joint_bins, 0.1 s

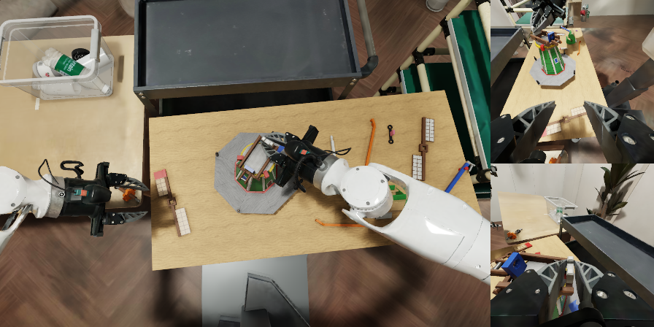R joints 1 -35 -23 -107 75 10 -3, 514 -41 221, 57 65 -50, 80 -57 17, 10. L joints -31 -19 51 -88 -56 -9 -69, 388 252 224, -2 -70 -71, -100 2 0, 45. Camera 308 22 861, 24 -1 -97, -4 -100 0

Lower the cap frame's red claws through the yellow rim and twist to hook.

126 128 130 120 135 131 108 0 128 128 128 128 128 128 128 153
